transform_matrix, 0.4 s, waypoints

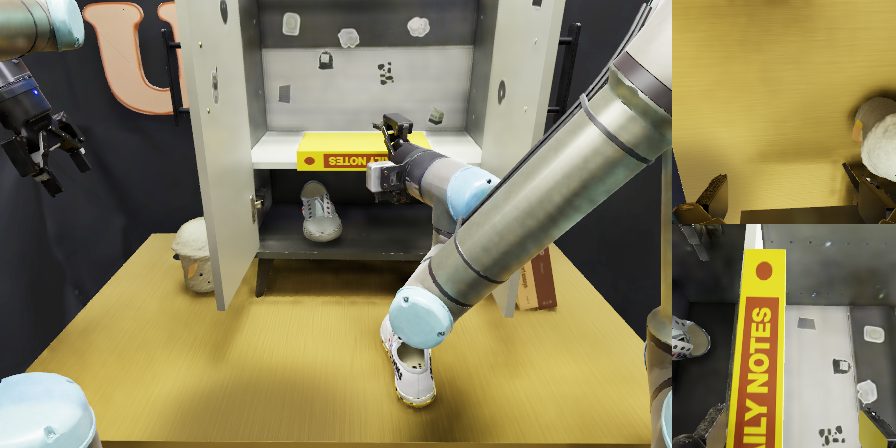R 502 -27 368, 91 40 0, -1 0 100, 87. L 389 496 348, 9 -34 -94, 99 -1 10, 87. Camera -361 7 591, 92 5 -40, 4 -100 -2
right matrix: -0.405 -0.006 0.914 0.502 0.914 0.002 0.405 -0.027 -0.005 1.000 0.004 0.368; gripper: 0.087
left matrix: 0.049 0.994 0.094 0.389 0.942 -0.015 -0.337 0.496 -0.333 0.105 -0.937 0.348; gripper: 0.087

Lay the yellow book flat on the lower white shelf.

right matrix: -0.406 -0.005 0.914 0.519 0.914 0.000 0.406 0.008 -0.002 1.000 0.004 0.394
left matrix: 0.050 0.994 0.094 0.389 0.942 -0.015 -0.336 0.496 -0.333 0.106 -0.937 0.348; gripper: 0.088
